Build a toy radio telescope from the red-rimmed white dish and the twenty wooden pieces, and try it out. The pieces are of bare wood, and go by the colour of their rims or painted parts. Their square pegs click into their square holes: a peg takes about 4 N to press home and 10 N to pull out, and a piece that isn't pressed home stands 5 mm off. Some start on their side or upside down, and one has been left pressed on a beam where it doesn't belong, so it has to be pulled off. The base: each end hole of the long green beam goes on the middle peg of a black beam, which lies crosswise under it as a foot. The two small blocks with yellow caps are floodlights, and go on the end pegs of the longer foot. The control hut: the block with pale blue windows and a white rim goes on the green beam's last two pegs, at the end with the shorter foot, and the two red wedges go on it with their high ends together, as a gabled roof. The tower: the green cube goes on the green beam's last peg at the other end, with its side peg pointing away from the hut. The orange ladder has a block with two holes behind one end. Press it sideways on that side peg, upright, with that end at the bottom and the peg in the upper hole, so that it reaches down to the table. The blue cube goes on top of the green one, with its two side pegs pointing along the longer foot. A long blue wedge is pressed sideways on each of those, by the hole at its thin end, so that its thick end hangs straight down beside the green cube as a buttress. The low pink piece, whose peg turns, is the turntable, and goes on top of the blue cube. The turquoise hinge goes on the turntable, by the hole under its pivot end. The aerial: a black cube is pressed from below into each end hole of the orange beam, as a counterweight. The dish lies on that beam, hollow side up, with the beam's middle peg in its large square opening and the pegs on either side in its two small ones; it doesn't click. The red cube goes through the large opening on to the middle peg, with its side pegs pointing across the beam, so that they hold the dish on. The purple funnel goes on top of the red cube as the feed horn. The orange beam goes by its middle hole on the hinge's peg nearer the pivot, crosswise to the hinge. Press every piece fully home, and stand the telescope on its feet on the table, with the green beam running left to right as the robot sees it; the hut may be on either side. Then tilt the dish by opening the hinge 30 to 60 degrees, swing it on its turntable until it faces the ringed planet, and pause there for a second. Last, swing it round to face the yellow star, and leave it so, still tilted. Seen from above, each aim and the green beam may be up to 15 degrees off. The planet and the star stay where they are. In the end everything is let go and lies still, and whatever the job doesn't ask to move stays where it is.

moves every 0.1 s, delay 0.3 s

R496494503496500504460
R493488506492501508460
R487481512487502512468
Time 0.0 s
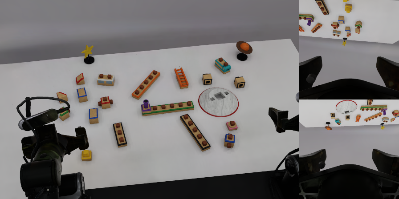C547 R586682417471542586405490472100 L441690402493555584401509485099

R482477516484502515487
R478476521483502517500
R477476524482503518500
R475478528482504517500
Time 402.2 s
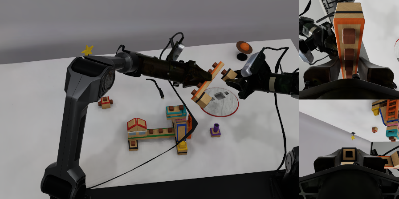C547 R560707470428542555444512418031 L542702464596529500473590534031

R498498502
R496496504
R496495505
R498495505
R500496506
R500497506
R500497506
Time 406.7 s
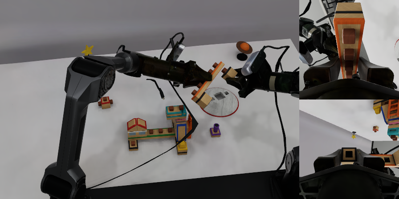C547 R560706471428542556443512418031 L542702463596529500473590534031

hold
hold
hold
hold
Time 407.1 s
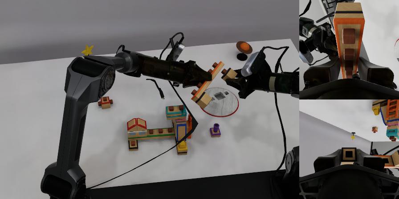C547 R560707471428542555444512418031 L542702464596529500473590534031

R498498501
R496497501
R497497501
R498497502
R500496504
R500496504
R500495505
R499495505
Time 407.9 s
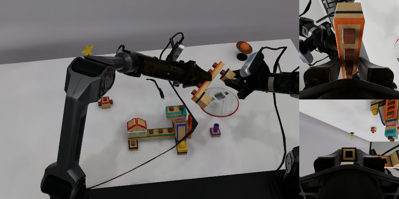C547 R558707470428542554445511417031 L542702464596529500473590534031

R499494505
R499494505
R499494506
R499493506
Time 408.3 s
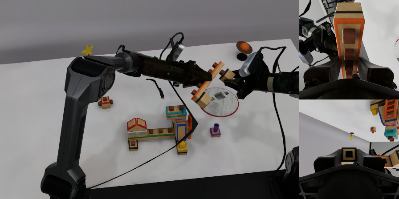C547 R558707470427543554445511417031 L542702464596529500473590534031

R500494506
R501494506
R501494506
R501494506
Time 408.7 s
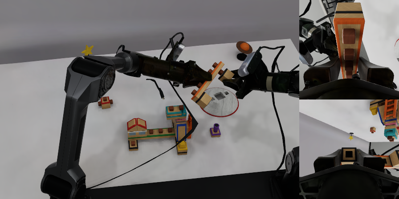C547 R557707470427543554445511417031 L542702464596529500473590534031

R501494505
R501495504
R501496503
R500496502
R500497501
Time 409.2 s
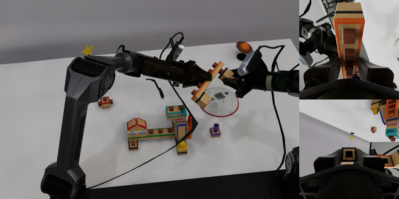C547 R557706471428543555444511418031 L542702464596529500473590534031

R500498500
hold
hold
R502501498
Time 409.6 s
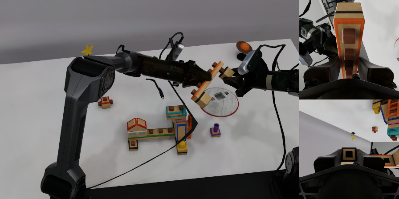C547 R558706472429543555444512418031 L541702464596529500473590534031

R505502497
R505503497
R505504494
R506507492
R505508491
R502506492
R498505494
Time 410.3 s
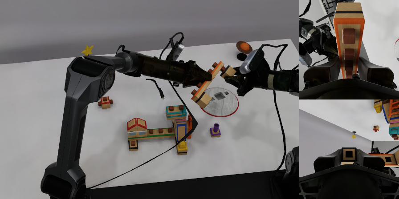C547 R559705472429541557443512419031 L542702464596529500473590534031

R497505494
R498505494
R499505495
R499505495
R499505495
R499505495
R499505495
R499504496
R499503497
R499502498
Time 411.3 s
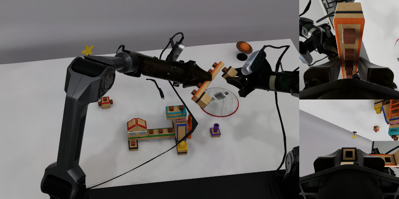C547 R560706471429542556443512419031 L542702464596529500473590534031

hold
hold
hold
hold
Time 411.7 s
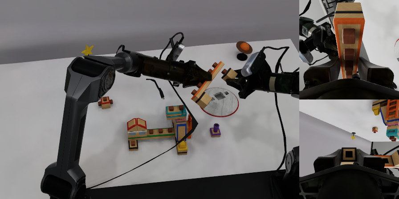C547 R560706471428542556443512418031 L542702464596529500473590534031

R498499502
R495498504
R495497505
R497496507
R500497510
R502499511
R502499508
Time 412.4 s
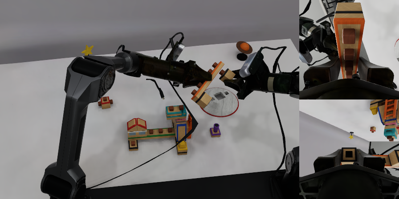C547 R557706470427542554446512417031 L542702464596529500473590534031

R502497504
R502498506
R502500509
R502498506
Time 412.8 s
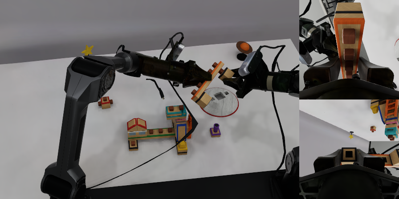C547 R557706471427542554446512417031 L542702464596529500473590534031

R501496504
R501498506
R502499509
R502499509
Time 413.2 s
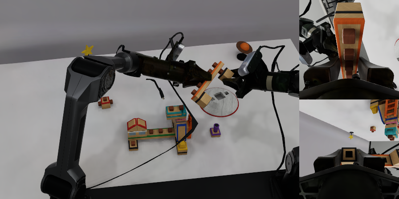C547 R557706471427542554446511417031 L542702464596529500473590534031

R501497506
R501495504
R500495505
R499495507
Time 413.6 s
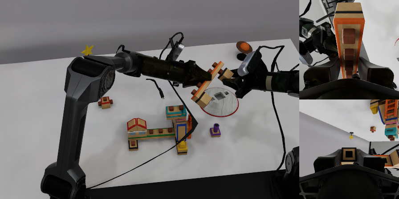C547 R557706471427543554445511417031 L542702464596529500473590534031

R500495507
R500495507
R501494507
R501494507
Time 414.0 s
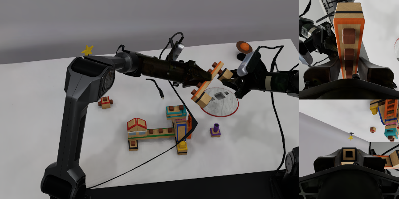C547 R556707471427543554446512417031 L541702464596529500473590534031

R501494507
R501494507
R501494506
R501495505
R500496503
R499496502 L501500498
R499497501 L501500498
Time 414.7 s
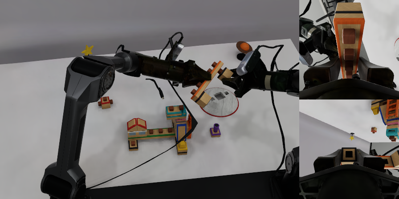C547 R557706472428543555444512418031 L541702464596529501473590533031

R499497501 L501500498
R499498500 L501501498
R499498500 L501500497
R499498500 L501501497
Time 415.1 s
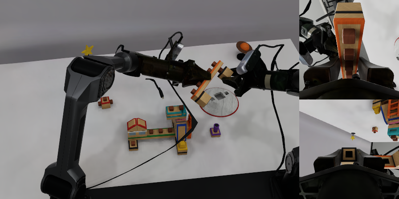C547 R557706472429543555444512418031 L541702464596529501473590533031

R499498500 L501501498
L501501498
R502501498 L501501498
R506503497 L501501498
R505503497 L501501498
R506504495 L501501498
R508507493 L497500502
R510508492 L497500503
R511508492 L497501503
R508508494 L496501504
R505507497 L496501505
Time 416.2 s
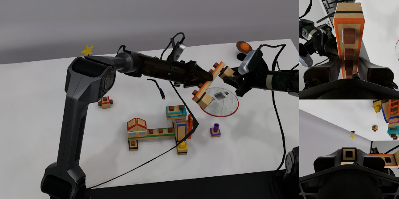C547 R558705472427541555444512418031 L542702463596529499473590534031

R505507498 L495501506
R505507498 L496501505
R505507498 L497501504
R505508498 L497501504
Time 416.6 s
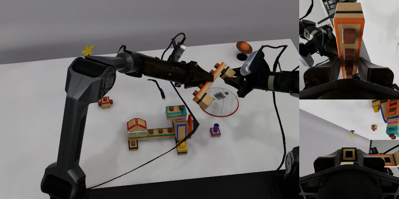C547 R558705471427540555445512417031 L543701462596528498474590534031

R505507498 L497501504
R505507498 L497501504
R505507498 L498501503
R504507498 L499501503
R503505498 L500501502
R501505497 L502498500
R500505497 L504496498
R500504498 L504496497
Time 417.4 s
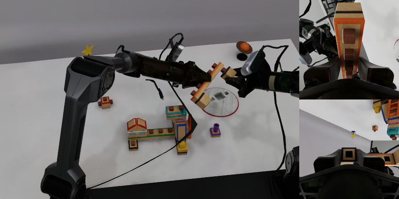C547 R559705471428541556444512418031 L540703464595530500472590533031

R499503499 L504496497
R499502499 L504496498
R499502499 L503496499
R499502499 L501497500
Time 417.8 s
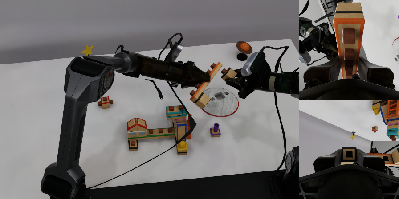C547 R559706471428542556444512418031 L541703464595530500472590533031

L501497500
L500498500
L500498500
R498502502500499501490
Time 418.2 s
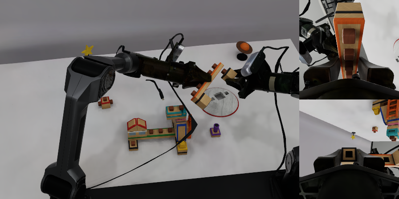C547 R559706471428542556444512418031 L541703463595530500472590533031

R497502504
R497501504
R497497504
R497495504
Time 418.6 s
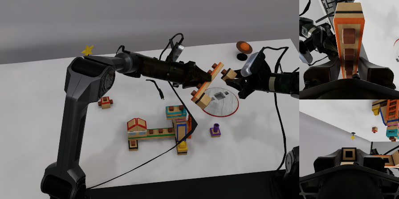C547 R559708471428543555444511418031 L541703463596530500472590533031

R498494505
R498494506
R498494506
R497495505
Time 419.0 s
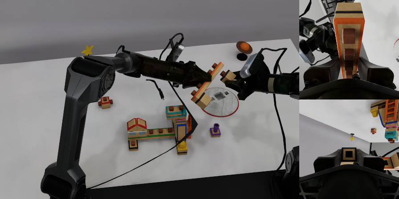C547 R559708471428543554445511417031 L541702463596529500472590533031

R497496504
R497497503
R498498502
R499499502
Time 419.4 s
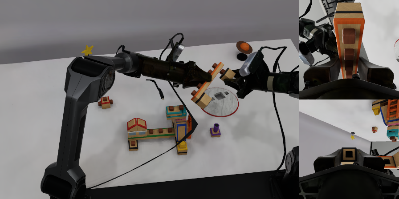C547 R558707472428542555444511418031 L542702463596529500472590533031

R499499502
R500499502
hold
R501500502
